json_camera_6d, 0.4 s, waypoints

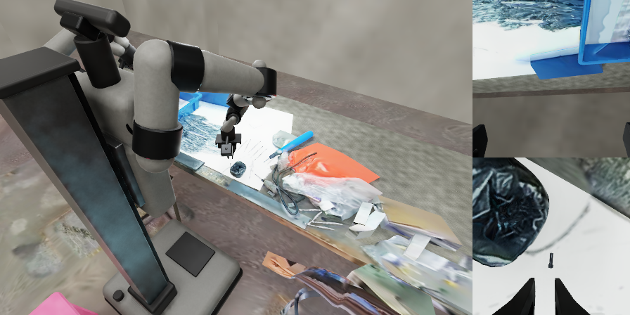R -24 -6 1058, 7 80 59, -100 2 9, 13. L -318 -310 925, 31 27 91, -82 -41 40, 89. Camera 775, 0 -72 -69
{"right": {"position": [-0.024, -0.006, 1.058], "rotation": [-0.055, 0.595, -0.802, -0.996, 0.025, 0.086], "gripper": 0.013}, "left": {"position": [-0.318, -0.310, 0.925], "rotation": [-0.485, 0.870, -0.087, -0.816, -0.414, 0.403], "gripper": 0.089}}

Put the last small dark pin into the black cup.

{"right": {"position": [-0.025, 0.022, 1.084], "rotation": [-0.116, 0.591, -0.798, -0.989, 0.002, 0.145], "gripper": 0.014}, "left": {"position": [-0.318, -0.310, 0.925], "rotation": [-0.485, 0.870, -0.087, -0.816, -0.414, 0.403], "gripper": 0.089}}
